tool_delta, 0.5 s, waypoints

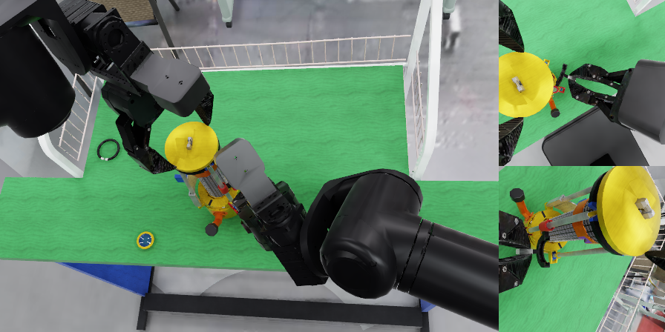R -121 731 273, -36 75 55, 83 -2 56, 7. L -188 624 306, 20 97 -14, -56 0 -83, 80. Camera 874, -15 91 39, 99 16 0

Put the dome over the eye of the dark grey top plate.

R500500500500500500493 L499500508500500500459
